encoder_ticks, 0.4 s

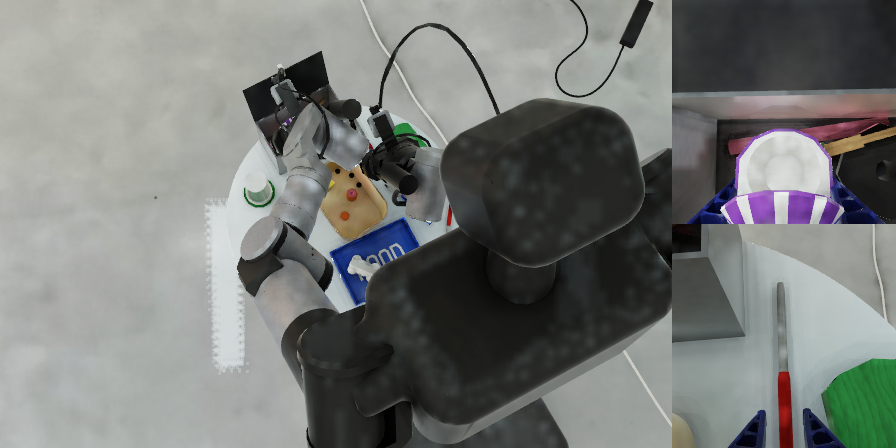R joints -20 -15 45 -89 16 62 -30, 413 -86 52, 67 -1 -75, -1 -100 0, 22. L joints -55 11 -52 -53 15 61 30, 518 59 72, 53 6 -85, 5 -100 -5, 50. Camera -32 246 1377, 25 -13 -96, -47 -89 0
1817,1878,2556,1033,2227,2753,1701,22,1418,2178,1462,1445,2221,2744,2387,50

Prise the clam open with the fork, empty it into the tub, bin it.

1817,1878,2556,1033,2227,2753,1701,22,1418,2178,1462,1445,2221,2744,2387,61
